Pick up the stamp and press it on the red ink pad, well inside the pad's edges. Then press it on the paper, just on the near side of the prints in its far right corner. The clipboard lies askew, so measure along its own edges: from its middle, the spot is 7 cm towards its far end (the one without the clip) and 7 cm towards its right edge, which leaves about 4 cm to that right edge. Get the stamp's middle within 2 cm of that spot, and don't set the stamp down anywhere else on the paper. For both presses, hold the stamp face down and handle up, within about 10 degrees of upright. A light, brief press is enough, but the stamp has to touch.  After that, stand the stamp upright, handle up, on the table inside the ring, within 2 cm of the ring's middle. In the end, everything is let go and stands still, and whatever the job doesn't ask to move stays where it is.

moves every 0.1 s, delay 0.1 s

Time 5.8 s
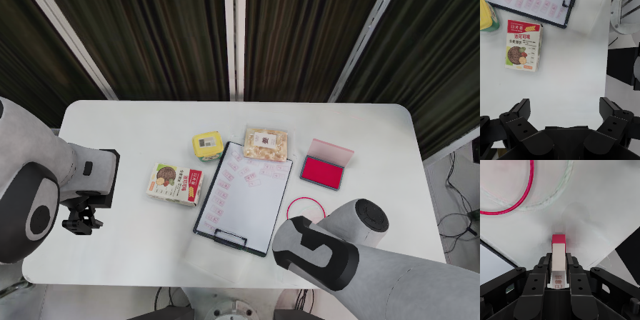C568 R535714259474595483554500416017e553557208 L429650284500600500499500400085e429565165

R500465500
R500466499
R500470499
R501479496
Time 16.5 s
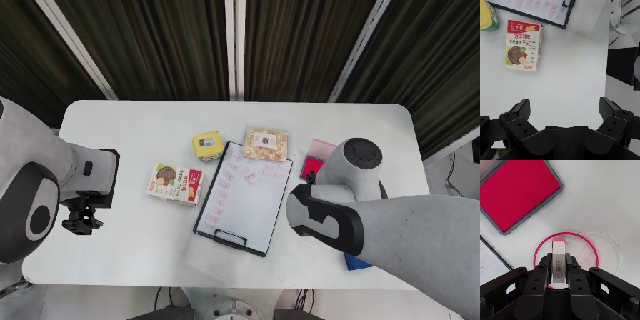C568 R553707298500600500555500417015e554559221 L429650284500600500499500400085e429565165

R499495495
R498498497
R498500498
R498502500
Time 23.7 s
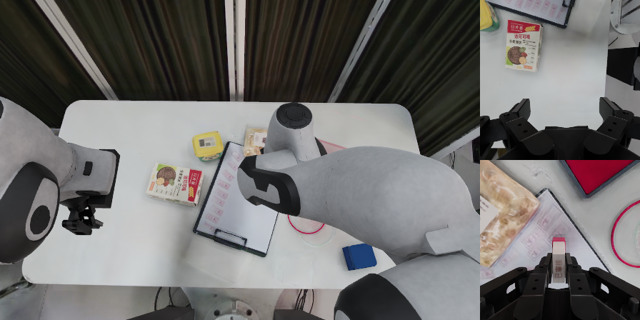C568 R523710318499600499556499417015e544567238 L429650284500600500499500400085e429565165

R499505497
R499504497
R499504497
R499505497
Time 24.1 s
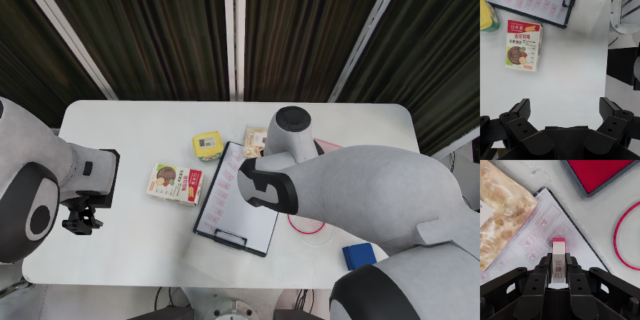C568 R523712318499600499556499417015e544567239 L429650284500600500499500400085e429565165

R499507497
R499507497
R499507497
R499507497
R499507497
R499507497
R499507497
R499507497
R499507497
R499507497
R499507497
R499507497
R499507497
R499507497
R499493497
R499479497
R509470487
R518462477
R528465465
R537471456
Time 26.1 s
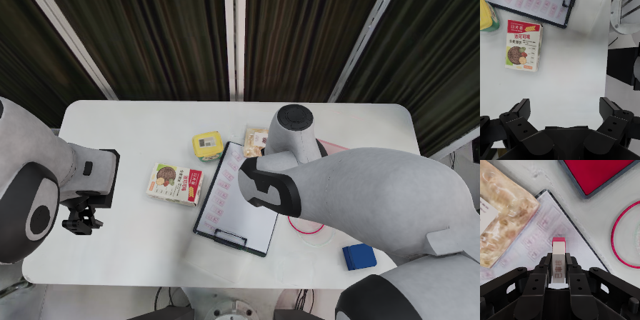C568 R524708317499600500555500417015e545566236 L429650284500600500499500400085e429565165

R538478454
R539484452
R539487452
R531488461
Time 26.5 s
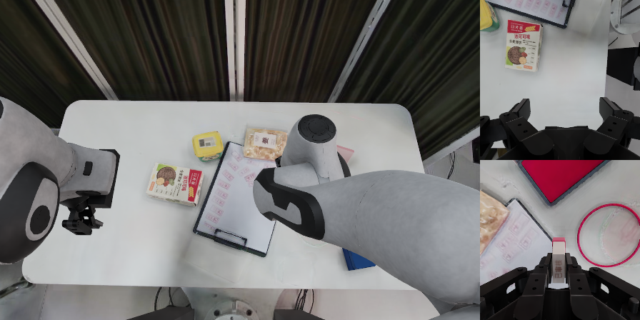C568 R534705307500600499554499416015e549561227 L429650284500600500499500400085e429565165

R529491463
R528493464
R527498466
R526502468
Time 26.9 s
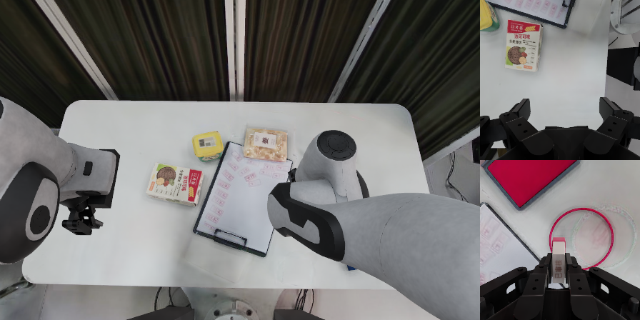C568 R543705297500600498554498416015e552559220 L429650284500600500499500400085e429565165

R520505475
R514508481
R508504487
R505505491
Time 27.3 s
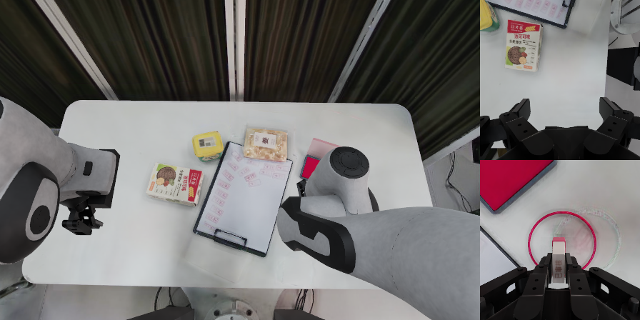C568 R547709292500600499554499416015e553559219 L429650284500600500499500400085e429565165

R504507494
R504506495
R503508496
R503508496
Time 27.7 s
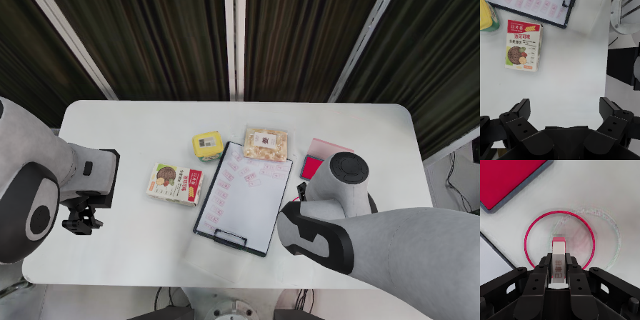C568 R547710292500600499554499416015e552559220 L429650284500600500499500400085e429565165

R503507496
R503507496
R502507497
R502506497
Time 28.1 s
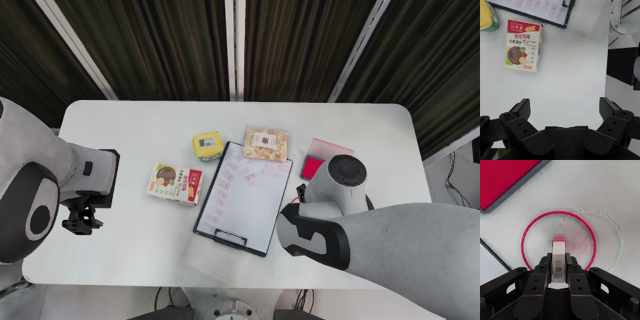C568 R547713291500600499555499416015e552560223 L429650284500600500499500400085e429565165

R502504497
R502504497
R502504497
R502504497
R502504497
R502504497
R502504497
R502504497
R502504497
R502504497
R502504497
R502504497
R502504497
R502504497501500500524
R502504497501500500524
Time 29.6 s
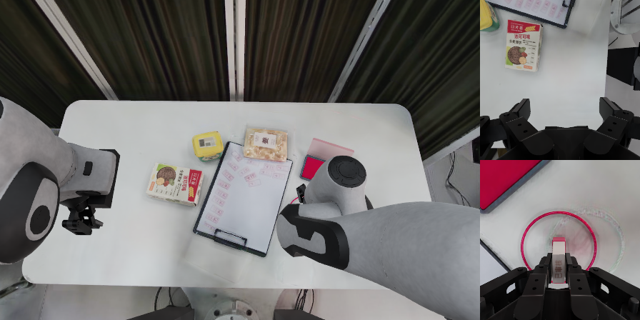C568 R547713291500600499555499417015e552560224 L429650284500600500499500400085e429565165

R502504497501500500524
R502502496500500500516
R502499497500500501508
R501497498
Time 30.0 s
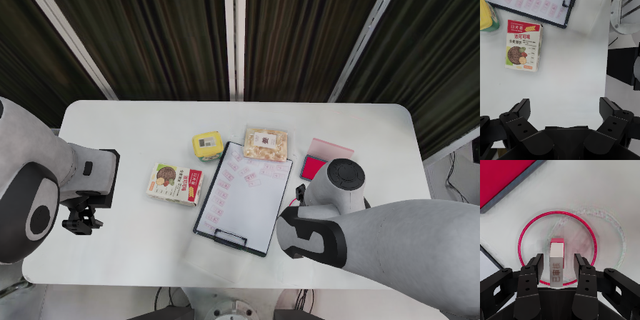C568 R547715291501600500555499417039e552561225 L429650284500600500499500400085e429565165

R501496499
R500496499
R500496499
R499496499
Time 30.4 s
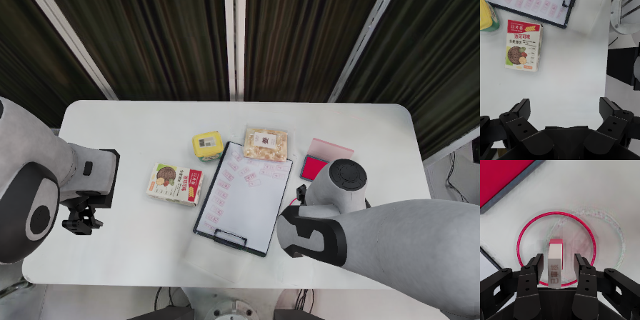C568 R548715291500600500555500417039e552561225 L429650284500600500499500400085e429565165

R499496499
R499497499
R500480499500500500528
R500463499500500500528
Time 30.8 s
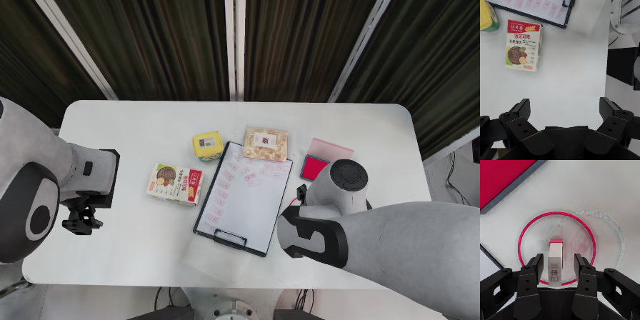C568 R548714291500600501555501417041e552560222 L429650284500600500499500400085e429565165

R500442499499500500540
R501427498499500499536
R502441498500501499527
R503461498500501498519
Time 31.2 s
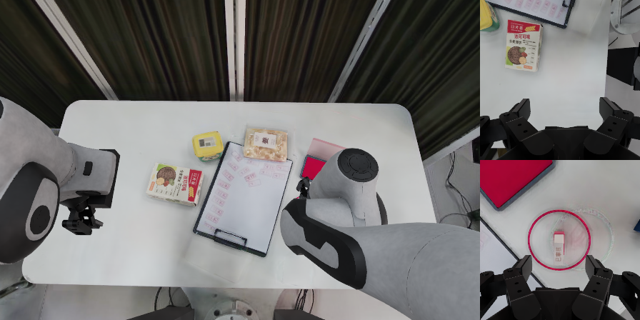C568 R547701291498600500556501417070e554557211 L429650284500600500499500400085e429565165

R503482497499502498511
R503497495498502497500
R503503495497502497500
R503504497497502497500
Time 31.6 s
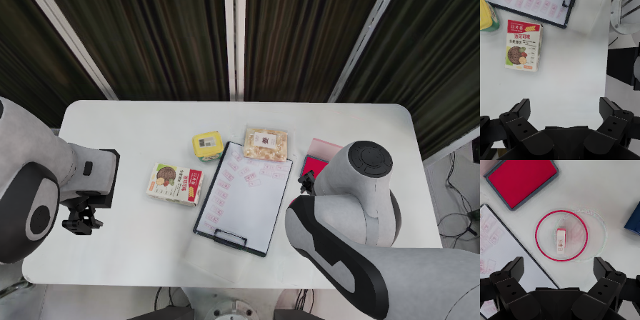C568 R547693291498600502556502417085e556556200 L429650284500600500499500400085e429565165

R502503499498502498500
R501502501
R500501502
R500501503
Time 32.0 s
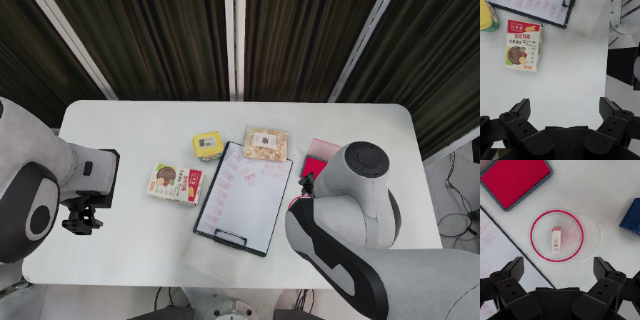C568 R548693290500600500555500417085e556556200 L429650284500600500499500400085e429565165

R500501503
R500500503
R500500503
R500500502
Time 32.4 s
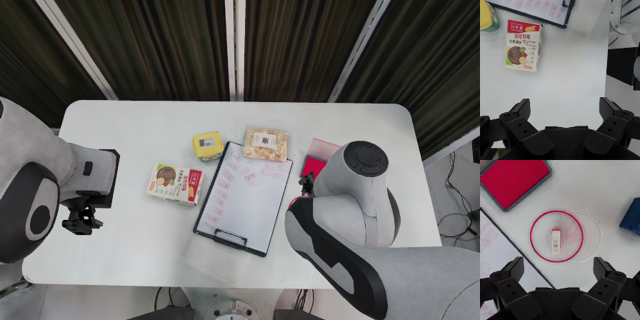C568 R548694290500600500555500416085e555556201 L429650284500600500499500400085e429565165

hold
hold
hold
hold
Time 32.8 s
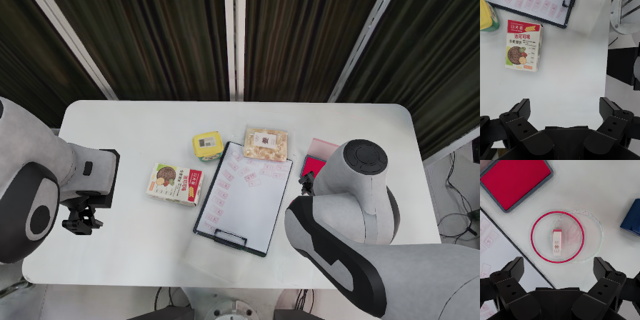C568 R548694291500600500555500416085e555556202 L429650284500600500499500400085e429565165

hold
hold
hold
hold
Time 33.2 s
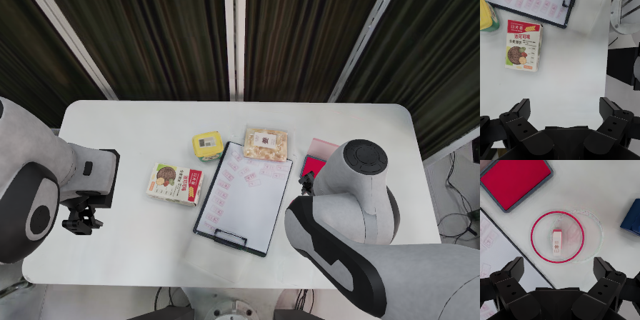C568 R548694291500600500555500416085e555556202 L429650284500600500499500400085e429565165

hold
hold
hold
hold
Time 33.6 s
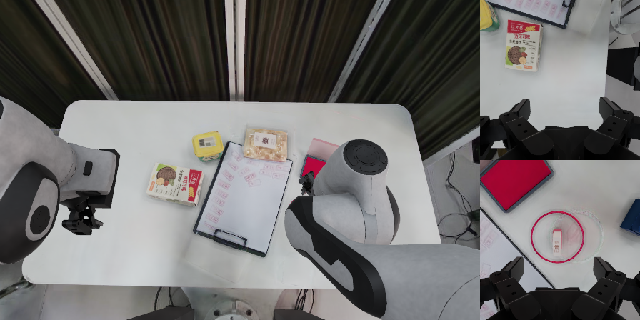C568 R548694291500600500555500416085e555556202 L429650284500600500499500400085e429565165

hold
hold
hold
hold
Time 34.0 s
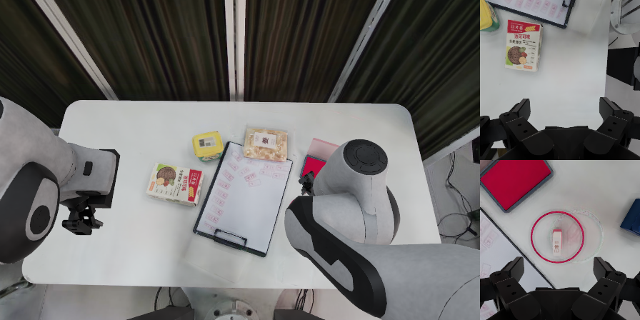C568 R548694291500600500555500416085e555556202 L429650284500600500499500400085e429565165

done
